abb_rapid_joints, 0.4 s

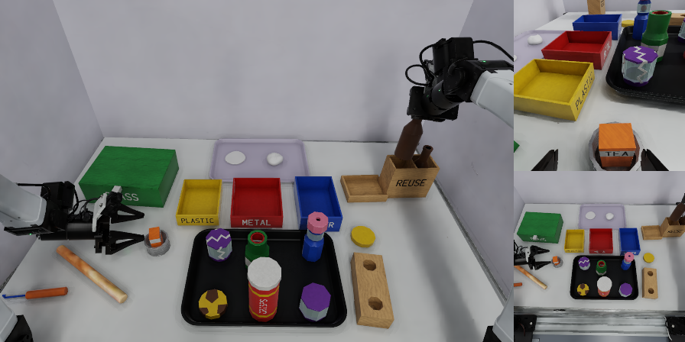R joints 4 110 109 -44 10 11, 532 -393 265, 71 -13 -69, 19 98 2, 24. L joints 7 106 38 5 71 66, 317 286 72, 27 -92 -29, -96 -26 -8, 63. Camera -169 5 677, 75 0 -66, 1 -100 1
T_ROB_R: MoveAbsJ [3.6,110.5,109.4,-43.8,9.9,11.0], vmax, fine, tool0;
T_ROB_R: g_MoveTo 23.6;
T_ROB_L: MoveAbsJ [7.5,105.5,38.3,4.8,71.1,65.5], vmax, fine, tool0;
T_ROB_L: g_MoveTo 63.0;

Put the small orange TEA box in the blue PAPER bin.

T_ROB_R: MoveAbsJ [3.7,110.4,108.9,-43.9,10.0,11.2], vmax, fine, tool0;
T_ROB_R: g_MoveTo 0.0;
T_ROB_L: MoveAbsJ [7.4,106.4,37.9,3.3,73.6,64.6], vmax, fine, tool0;
T_ROB_L: g_MoveTo 61.7;
